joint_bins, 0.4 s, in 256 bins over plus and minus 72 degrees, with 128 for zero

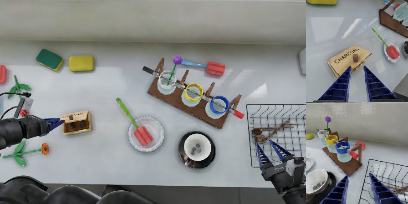R joints 3 -57 -9 -99 64 -48 21, 432 -300 216, 67 66 -34, 70 -71 0, 45. L joints 77 78 23 -118 -5 -22 -10, 189 399 131, 63 -35 -69, 6 -87 50, 29. Camera 196 3 1002, 24 12 -96, 45 -89 0

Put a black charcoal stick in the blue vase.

128 128 128 128 128 128 128 114 107 58 82 103 79 181 182 70
